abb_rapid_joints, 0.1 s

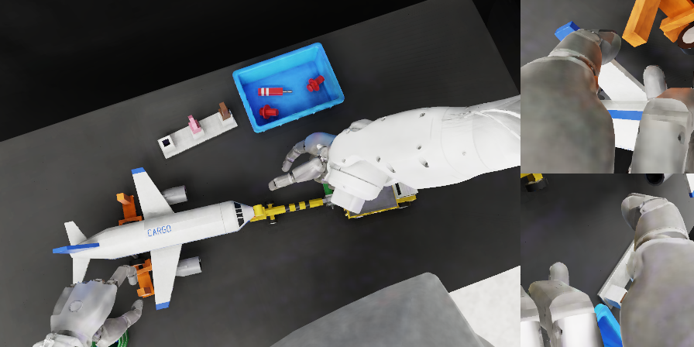R joints 115 -21 -59 98 18 -22 -16, 405 -42 102, -19 73 -65, -44 53 72, 62, tips -51 -63 199, -47 -136 198, -19 -80 96, 0 -82 92, 20 -87 81. L joints 32 -86 19 107 -105 -15 3, 308 284 77, -2 -38 -93, 100 -6 0, 28, tips -43 82 196, -41 117 196, -17 78 100, 1 80 93, 21 83 84. Camera 256 60 998, 19 -7 -98, -35 -94 0
T_ROB_R: MoveAbsJ [114.8,-21.4,-59.2,98.4,17.8,-21.8,-15.7], vmax, fine, tool0;
T_ROB_R: g_MoveTo 61.7;
T_ROB_R: Set_thumb [-51.1,-63.1,199.0];
T_ROB_R: Set_index [-46.6,-135.9,198.4];
T_ROB_R: Set_middle [-19.2,-79.8,96.3];
T_ROB_R: Set_ring [0.2,-82.1,92.4];
T_ROB_R: Set_little [20.0,-87.4,80.9];
T_ROB_L: MoveAbsJ [31.9,-85.7,18.8,107.5,-105.0,-14.9,3.5], vmax, fine, tool0;
T_ROB_L: g_MoveTo 28.2;
T_ROB_L: Set_thumb [-43.3,81.8,195.6];
T_ROB_L: Set_index [-40.6,116.7,196.2];
T_ROB_L: Set_middle [-16.8,78.5,100.1];
T_ROB_L: Set_ring [1.1,79.7,92.8];
T_ROB_L: Set_little [20.9,82.5,84.4];

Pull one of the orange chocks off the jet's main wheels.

T_ROB_R: MoveAbsJ [115.2,-19.7,-58.9,98.3,16.1,-21.3,-15.1], vmax, fine, tool0;
T_ROB_R: g_MoveTo 66.1;
T_ROB_R: Set_index [-47.0,-136.8,198.4];
T_ROB_R: Set_little [20.0,-87.5,80.8];
T_ROB_L: g_MoveTo 30.4;
T_ROB_L: Set_thumb [-42.9,82.6,195.3];
T_ROB_L: Set_index [-40.6,116.6,196.2];
T_ROB_L: Set_middle [-16.7,78.4,100.2];
